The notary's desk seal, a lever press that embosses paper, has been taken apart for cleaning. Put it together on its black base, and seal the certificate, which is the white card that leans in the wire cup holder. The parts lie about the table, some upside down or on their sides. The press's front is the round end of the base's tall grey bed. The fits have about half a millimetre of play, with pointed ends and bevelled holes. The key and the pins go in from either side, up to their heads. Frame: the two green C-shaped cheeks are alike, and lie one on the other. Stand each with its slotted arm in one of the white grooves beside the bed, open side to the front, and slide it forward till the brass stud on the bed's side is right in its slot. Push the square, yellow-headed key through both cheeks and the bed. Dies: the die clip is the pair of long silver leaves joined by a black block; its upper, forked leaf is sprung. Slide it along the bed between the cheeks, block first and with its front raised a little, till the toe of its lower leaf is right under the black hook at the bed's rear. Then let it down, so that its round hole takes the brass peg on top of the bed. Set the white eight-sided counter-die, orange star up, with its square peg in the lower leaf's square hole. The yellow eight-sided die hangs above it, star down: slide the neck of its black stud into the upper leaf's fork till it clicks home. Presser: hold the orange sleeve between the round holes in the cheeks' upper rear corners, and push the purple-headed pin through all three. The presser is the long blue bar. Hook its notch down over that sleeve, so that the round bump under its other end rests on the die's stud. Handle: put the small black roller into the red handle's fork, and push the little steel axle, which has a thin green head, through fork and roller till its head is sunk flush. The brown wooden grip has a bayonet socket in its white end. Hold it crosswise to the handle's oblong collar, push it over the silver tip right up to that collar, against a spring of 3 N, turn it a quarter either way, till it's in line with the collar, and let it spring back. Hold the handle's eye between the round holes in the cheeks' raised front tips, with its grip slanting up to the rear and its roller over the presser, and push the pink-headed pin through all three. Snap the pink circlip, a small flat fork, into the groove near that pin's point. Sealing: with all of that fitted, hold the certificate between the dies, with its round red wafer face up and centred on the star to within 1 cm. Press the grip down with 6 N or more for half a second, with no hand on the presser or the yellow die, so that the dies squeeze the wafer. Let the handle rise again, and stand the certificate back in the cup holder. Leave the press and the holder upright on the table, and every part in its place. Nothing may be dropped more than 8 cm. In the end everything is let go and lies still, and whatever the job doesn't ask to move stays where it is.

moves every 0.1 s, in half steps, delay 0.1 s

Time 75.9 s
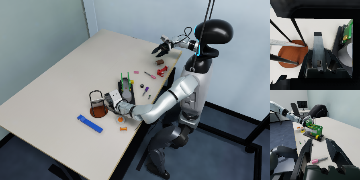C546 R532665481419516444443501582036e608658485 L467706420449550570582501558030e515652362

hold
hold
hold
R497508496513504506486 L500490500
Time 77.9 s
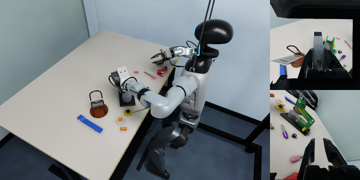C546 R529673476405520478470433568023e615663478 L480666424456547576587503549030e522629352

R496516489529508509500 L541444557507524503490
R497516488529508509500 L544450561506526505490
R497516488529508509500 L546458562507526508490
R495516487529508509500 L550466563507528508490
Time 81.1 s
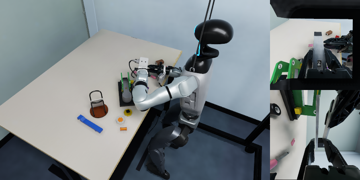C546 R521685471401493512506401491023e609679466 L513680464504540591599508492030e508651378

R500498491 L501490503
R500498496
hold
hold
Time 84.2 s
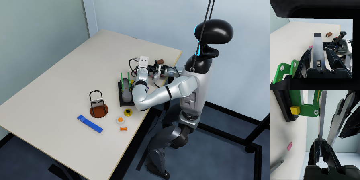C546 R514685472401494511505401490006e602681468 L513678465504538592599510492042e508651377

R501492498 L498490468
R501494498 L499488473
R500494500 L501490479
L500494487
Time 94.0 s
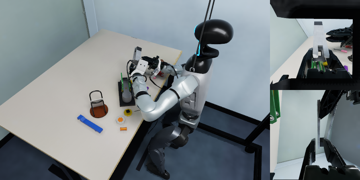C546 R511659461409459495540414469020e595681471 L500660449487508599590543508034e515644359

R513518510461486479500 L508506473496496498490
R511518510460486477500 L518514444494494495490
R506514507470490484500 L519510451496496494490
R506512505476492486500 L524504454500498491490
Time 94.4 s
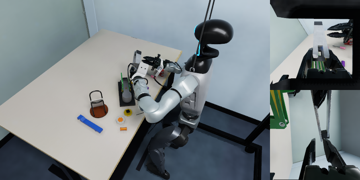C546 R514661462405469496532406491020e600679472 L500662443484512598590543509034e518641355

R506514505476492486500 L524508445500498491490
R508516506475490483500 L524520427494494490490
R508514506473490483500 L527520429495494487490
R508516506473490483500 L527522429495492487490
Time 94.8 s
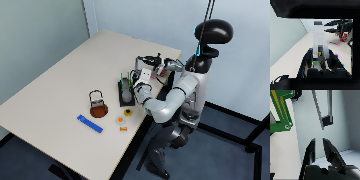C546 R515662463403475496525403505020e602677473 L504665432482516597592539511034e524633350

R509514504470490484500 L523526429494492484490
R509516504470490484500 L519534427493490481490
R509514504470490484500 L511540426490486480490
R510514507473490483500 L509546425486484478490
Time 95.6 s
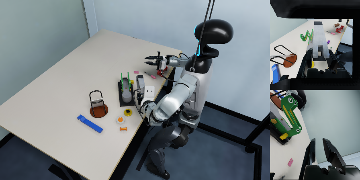C546 R518665465401490491506407537020e606673475 L508677408473531591595522521034e530623350

R511518510466488479500 L488564437479476470490
R508514506474490485500 L492552452483480476490
R509514509472492484500 L482556469481480475490
R512518508467490480500 L475562483478478472490
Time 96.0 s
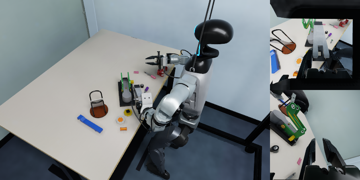C546 R519667466401497486495414551020e608671477 L507684400469542585595512528034e530624349

R515520511463488476500 L464564505478478472490
R513516510460488477500 L463552522483482476490
R509512509472492484500 L479534517488488483490
R509512509472492484500 L485524513490492489490
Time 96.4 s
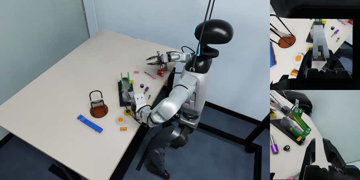C546 R521669467402505479482427566020e609669477 L500692403466553578593504537034e529627349

R513516510468490483500 L487516514493496492490
R515516511462488477500 L490512511496498494490
R515516514459488478500 L498512499495498496490
R514514513458488478500 L502510492495498496490
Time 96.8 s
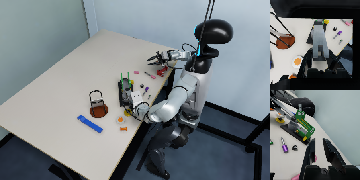C546 R523671468405510472471443576020e610668478 L498693406466555576592502539034e528630349

R514512513458488478500 L503508493
R514512513459488478500 L505508494
R515512516459488478500 L503508493
R515512516461490479500 L503508495
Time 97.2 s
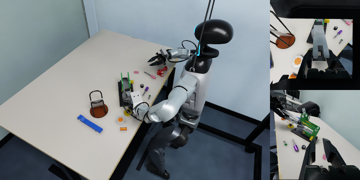C546 R525673469409515461458466584020e609666479 L498694406467556576592502539034e528630349

R515510516461490479500 L503506495
R511508514472494484500 L502504496
R511506514472494484500
R512508512470492484500
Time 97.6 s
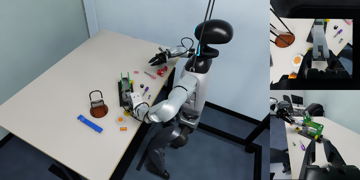C546 R526674471413516452451487586020e608666480 L498695405467557575592501539034e528630349

R510506511474494485500
R506504510484498492500
R506502507493500497500
R504498506
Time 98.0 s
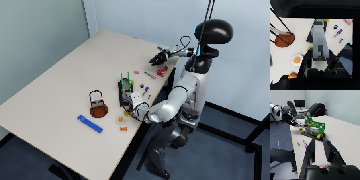C546 R527675472416515448448500585020e607665481 L498695405467557575592501539034e528630349

R502498505
R502496505
R502498505
R503498504
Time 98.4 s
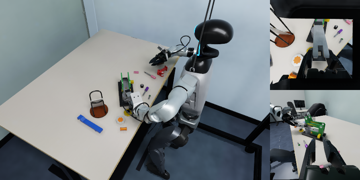C546 R527675472416515448448502585020e607665481 L498695405467557575592501540034e528630349

hold
hold
hold
hold
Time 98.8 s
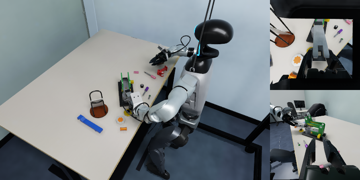C546 R528675473416515448448502585020e607665481 L498695405467557575592501540034e528630349

hold
L498498504
L497496505
L490496517498508499490
L484494528500516500490
L477496534500518500490
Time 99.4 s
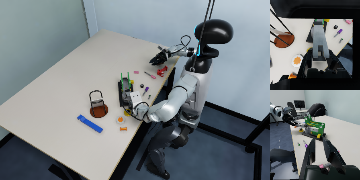C546 R528675473416515448448502585020e607665481 L497694406469558575593501537034e527630349

L476498531498518499490
L476498533497518501490
L474498532497518501490
L474498532499520502490
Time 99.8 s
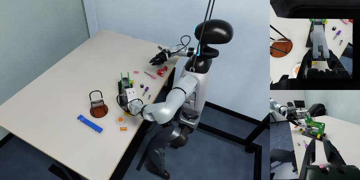C546 R528675473416515448448502585020e607665481 L494694412478559578596500527034e524635350

L474496532499520502490
L481494522498514504490
L487496518498506504490
L492498521
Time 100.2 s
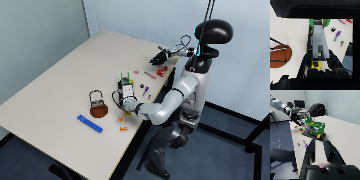C546 R528675473416515448448502585020e607665481 L491695416486559579598500517034e521639352

L493498519
L494498517
L492498516
L493500519
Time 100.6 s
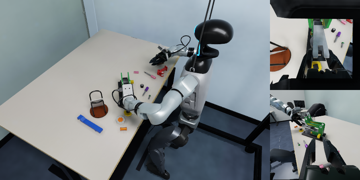C546 R528675473416515448448502585020e607665481 L491695419487559580599500516034e520641353

L493500519
L493500519
L494500517
L495500511
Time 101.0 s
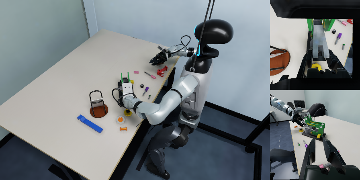C546 R528675473416515448448502585020e607665481 L490695422487559580599500516034e519642354

L497500507
L496498505
L496498505
L496498503
L496498503
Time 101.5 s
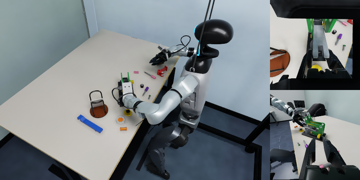C546 R528675473416515448448502585020e607665481 L490696423487559580599500516034e518643355

L498498504
hold
hold
hold
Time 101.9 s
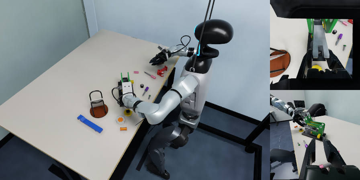C546 R528675473416515448448502585020e607665481 L490695423486559579599501516034e518643355

hold
L497500505
L497502507
L497502512
L498502514
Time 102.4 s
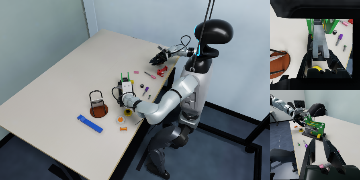C546 R528675473416515448448502585020e607665481 L490696424486559580599501516034e518643355

L498502514
L498502514
L498502514
L498500514
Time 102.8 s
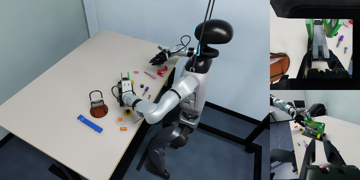C546 R528675473416515448448502585020e607665481 L489696426486559580599501516034e517645357

L498500513
L499500511
L499500511
L498500513
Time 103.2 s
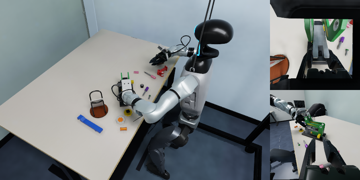C546 R528675473416515448448502585020e607665481 L489696429486559579599501517034e516646358

L498500513
L498500513
L499500511
L498500513502500501490
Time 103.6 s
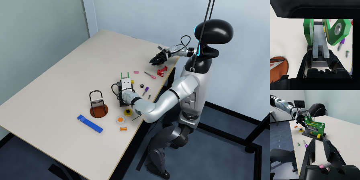C546 R528675473416515448448502585020e607665481 L488696431486559579599501517034e515647359

L500502509504500502490
L499504506506500501490
L501506503508502502490
L501506503509502500490
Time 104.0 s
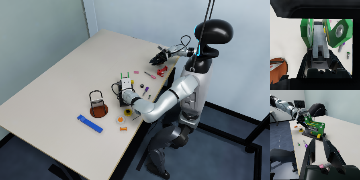C546 R528675473416515448448502585020e607665481 L488697432485558580599501517034e515648360

L501508503511502501490
L501510503511500501490
L501510503511500501490
L502510501510500502490
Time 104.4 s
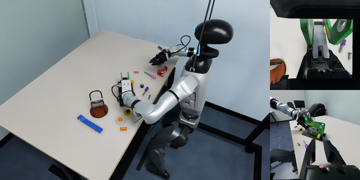C546 R528675473416515448448502585020e607665481 L488698432486553584599501517034e515650360

L500500500500500500490
L500500500500500500490
hold
hold
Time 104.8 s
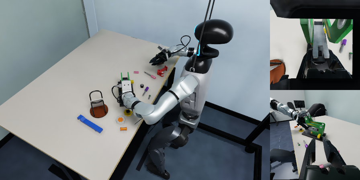C546 R528675473416515448448502585020e607665481 L488699432485552584599501516034e516651360

hold
hold
L500502500501500498515
L500500500500500500515
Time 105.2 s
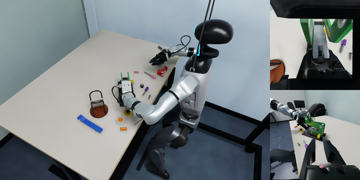C546 R528675473416515448448502585020e607665481 L488699432485551585599501516034e516651360

L500500500500500500514
hold
hold
hold
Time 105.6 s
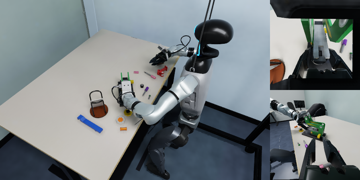C546 R528675473416515448448502585020e607665481 L488699432485551585599501517048e516651360

hold
L502494490
L503488479
L505476462
L505468456
L503474442503494499518
